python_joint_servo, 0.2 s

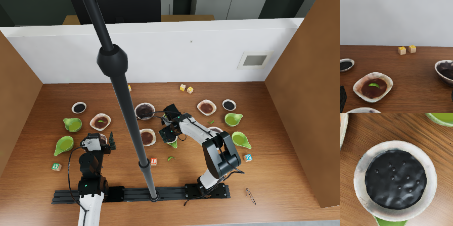R joints 28 89 56 -38 0 -2, 292 -92 100, 29 15 -95, 49 -87 1, 100. L joints 2 0 1 -5 1 -1, 242 255 191, 100 3 -8, 3 -100 2, 101. Camera -175 -49 995, 55 -4 -83, -4 -100 2
right.servo_j([0.497, 1.557, 0.971, -0.661, 0.007, -0.028])
right.gripper.move(0.100)
left.servo_j([0.041, 0.000, 0.022, -0.092, 0.024, -0.025])
left.gripper.move(0.101)

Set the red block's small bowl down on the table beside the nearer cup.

right.servo_j([0.504, 1.573, 0.966, -0.619, -0.009, -0.036])
